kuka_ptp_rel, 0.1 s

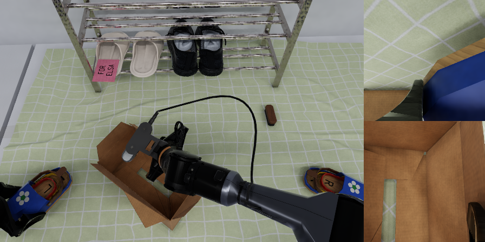R joints 60 113 -92 -37 46 22, 333 91 155, 62 19 -76, 70 -58 42, 3. L joints 60 95 -46 -41 65 -50, 222 433 67, 43 -44 -78, 71 70 -1, 86. Camera 6 50 777, 54 -2 -84, -3 -100 0

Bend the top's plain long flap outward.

R: PTP_REL {A1 0.01, A2 -0.06, A3 0.03, A4 0.02, A5 -0.01, A6 -0.02}
R: GRIP(0.0)
L: GRIP(45.8)
